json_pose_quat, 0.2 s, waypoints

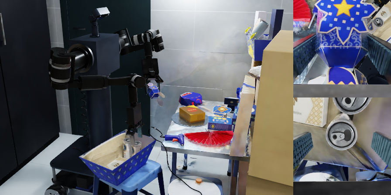R 380 -289 23, 8 -2 -100, 6 100 -2, 84. L 390 -48 224, 28 -45 -85, -84 -55 2, 66. Camera 942 -1678 822, -32 88 -34, 94 34 0
{"right": {"position": [0.380, -0.289, 0.023], "rotation": [0.039, 0.028, 0.999, -0.011], "gripper": 0.084}, "left": {"position": [0.390, -0.048, 0.224], "rotation": [0.140, 0.846, -0.455, 0.238], "gripper": 0.066}}

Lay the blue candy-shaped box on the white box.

{"right": {"position": [0.380, -0.289, 0.022], "rotation": [0.041, 0.027, 0.999, -0.006]}, "left": {"position": [0.379, -0.058, 0.227], "rotation": [0.146, 0.831, -0.478, 0.243], "gripper": 0.064}}
